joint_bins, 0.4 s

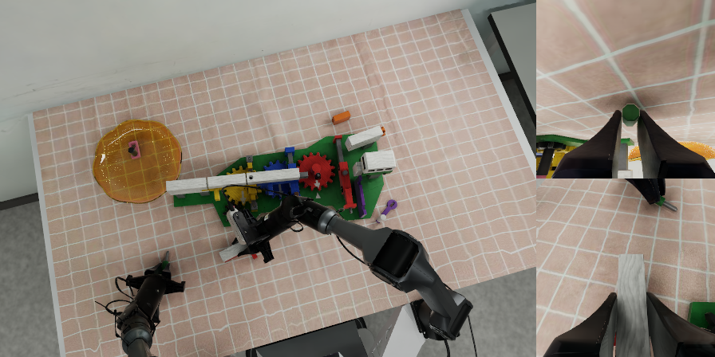R joints 41 130 -89 63 46 -105, 297 136 46, -15 70 -69, 98 21 -1, 26. L joints 30 96 -29 -89 28 -48, 302 344 23, 56 -21 -80, 38 93 1, 14. Camera 167 97 1180, 25 -7 -97, -27 -96 0

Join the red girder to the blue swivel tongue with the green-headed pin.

112 102 113 96 157 171 0 127 83 107 231 154 25 0
